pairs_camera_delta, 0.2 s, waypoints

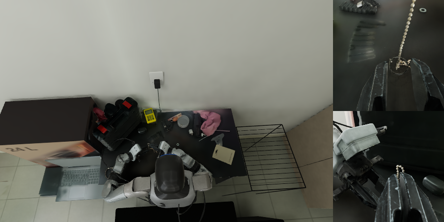R -90 204 1069, -93 -26 25, 35 -83 44, 1. L -125 239 1142, 79 -26 56, 54 74 -41, 20. Camera 1178, -2 -46 -89

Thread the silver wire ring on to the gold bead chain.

R: position x=-9 y=+2 z=-1 rotation rx=+0.7 ry=-0.3 rz=-0.9 grip=-1 | L: position x=-7 y=+5 z=+6 rotation rx=-0.3 ry=-0.2 rz=+0.3 grip=-2
